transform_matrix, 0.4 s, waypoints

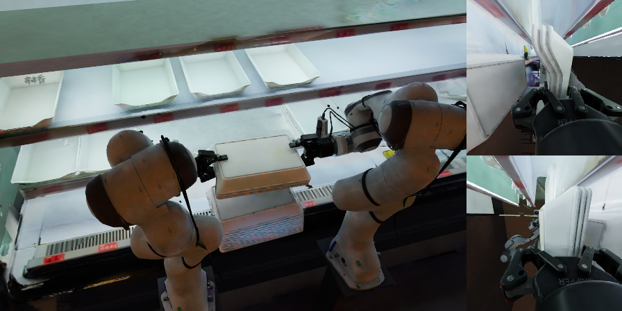R 277 -141 314, 6 100 -7, 2 -7 -100, 87. L 277 107 333, 1 -100 -3, 0 -3 100, 44. Camera -560 295 1135, 72 -19 -67, -26 -97 0
right matrix: 0.998 0.022 0.058 0.277 -0.056 -0.072 0.996 -0.141 0.027 -0.997 -0.071 0.314; gripper: 0.087
left matrix: 1.000 -0.001 0.012 0.277 0.012 -0.028 -1.000 0.107 0.001 1.000 -0.028 0.333; gripper: 0.044

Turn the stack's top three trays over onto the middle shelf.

right matrix: 0.998 0.022 0.059 0.278 -0.058 -0.058 0.997 -0.144 0.026 -0.998 -0.056 0.314
left matrix: 1.000 -0.008 0.014 0.279 0.014 -0.016 -1.000 0.107 0.008 1.000 -0.016 0.338; gripper: 0.003
